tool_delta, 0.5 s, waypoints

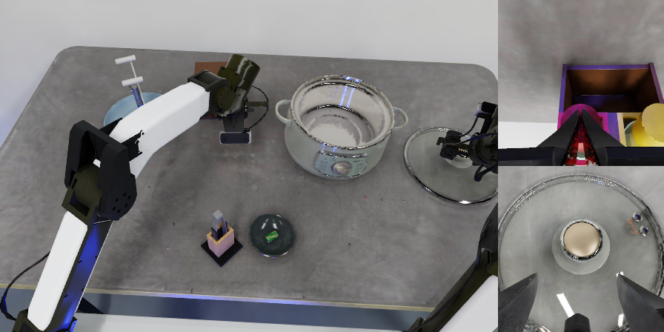R 499 637 489, 22 83 51, 92 0 -39, 65. L -31 624 623, 3 78 62, -100 3 0, 0. Camera 726, 1 81 58, 100 -1 0

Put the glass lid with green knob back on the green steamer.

R521504501501499500501 L500500500
